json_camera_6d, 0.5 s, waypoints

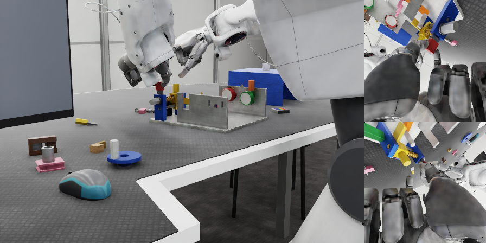R -18 -136 1277, -30 93 -22, 79 12 -60, 30, tips -52 -77 196, -49 -115 196, -28 -79 94, -8 -80 88, 11 -86 81. L -64 -103 1225, 36 65 68, -81 -14 56, 18, tips -47 85 188, -47 115 190, -26 85 90, -5 87 85, 13 92 75. Camera 251, 0 -98 -20
{"right": {"position": [-0.018, -0.136, 1.277], "rotation": [0.531, 0.351, 0.771, 0.792, 0.117, -0.599], "gripper": 0.030, "thumb": [-0.052, -0.077, 0.196], "index": [-0.049, -0.115, 0.196], "middle": [-0.028, -0.079, 0.094], "ring": [-0.008, -0.080, 0.088], "little": [0.011, -0.086, 0.081]}, "left": {"position": [-0.064, -0.103, 1.225], "rotation": [-0.458, 0.750, -0.476, -0.814, -0.140, 0.563], "gripper": 0.018, "thumb": [-0.047, 0.085, 0.188], "index": [-0.047, 0.115, 0.190], "middle": [-0.026, 0.085, 0.090], "ring": [-0.005, 0.087, 0.085], "little": [0.013, 0.092, 0.075]}}

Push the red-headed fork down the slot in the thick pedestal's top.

{"right": {"position": [-0.018, -0.136, 1.277], "rotation": [0.532, 0.351, 0.770, 0.792, 0.117, -0.600], "gripper": 0.031, "thumb": [-0.052, -0.077, 0.196], "index": [-0.049, -0.114, 0.196], "middle": [-0.028, -0.079, 0.094], "ring": [-0.008, -0.080, 0.088], "little": [0.011, -0.086, 0.081]}, "left": {"position": [-0.064, -0.095, 1.226], "rotation": [-0.460, 0.751, -0.474, -0.813, -0.142, 0.565], "gripper": 0.001, "thumb": [-0.047, 0.085, 0.188], "index": [-0.047, 0.115, 0.190], "middle": [-0.026, 0.085, 0.090], "ring": [-0.005, 0.087, 0.085], "little": [0.013, 0.092, 0.075]}}
